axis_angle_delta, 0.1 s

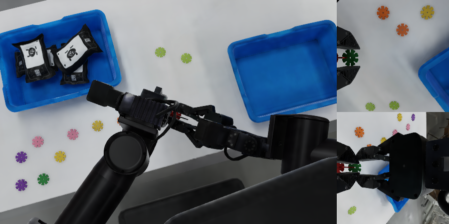R 335 -9 137, 59 59 -55, 79 -55 26, 15. L 363 21 107, 21 -16 -97, 78 -56 26, 31. Camera 149 49 1008, 21 -6 -97, -26 -97 0

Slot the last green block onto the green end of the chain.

right position: -0.1 -0.2 -0.2; rotation: -1.00 0.08 -0.02 0.4; gripper: 1.6
left position: 0.3 0.3 0.1; rotation: 0.27 -0.36 0.90 0.6; gripper: 1.6
